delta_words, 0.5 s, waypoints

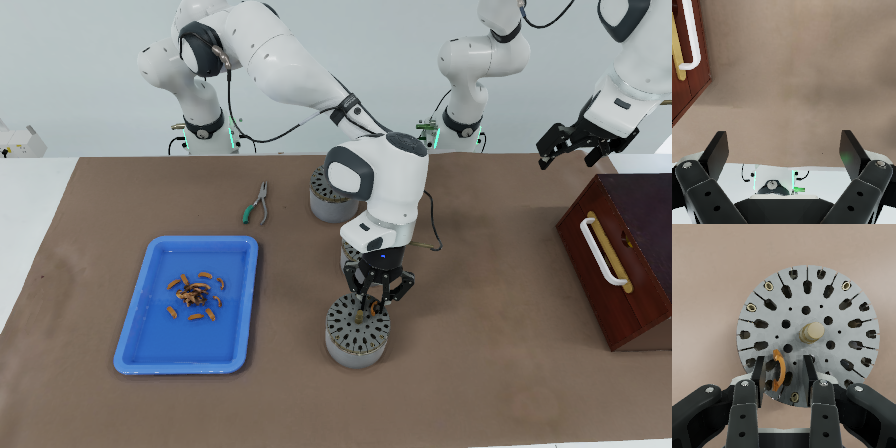R 94 752 356, -9 92 -39, -98 0 21, 33. L 442 535 543, -1 99 14, -100 0 -9, 88. Camera 865, 2 80 60, 100 -3 0

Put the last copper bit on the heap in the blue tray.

R right 0 tipaway 0 close 33
